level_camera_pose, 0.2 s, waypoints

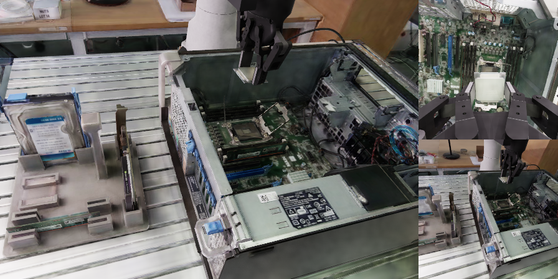R 112 288 476, 1 100 3, -41 -2 91, 42. Camera 485, 8 71 70, 99 -12 0
R528572369501600503459498591042

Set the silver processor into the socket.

R532580371500600500469500595002
